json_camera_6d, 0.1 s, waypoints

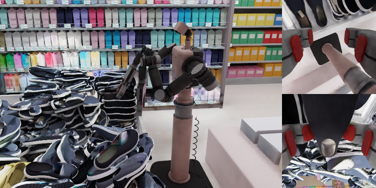R -183 18 1947, -48 85 21, 11 30 -95, 39. L 0 118 1828, -3 77 64, 24 -62 75, 85. Camera 1015, 0 -94 -34
{"right": {"position": [-0.183, 0.018, 1.947], "rotation": [0.868, 0.434, 0.241, 0.112, 0.303, -0.946], "gripper": 0.039}, "left": {"position": [0.000, 0.118, 1.828], "rotation": [-0.970, -0.176, 0.168, 0.242, -0.617, 0.749], "gripper": 0.085}}

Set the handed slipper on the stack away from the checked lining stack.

{"right": {"position": [-0.181, 0.016, 1.946], "rotation": [0.869, 0.433, 0.240, 0.112, 0.301, -0.947], "gripper": 0.086}, "left": {"position": [-0.001, 0.117, 1.827], "rotation": [-0.970, -0.176, 0.168, 0.242, -0.617, 0.749], "gripper": 0.086}}
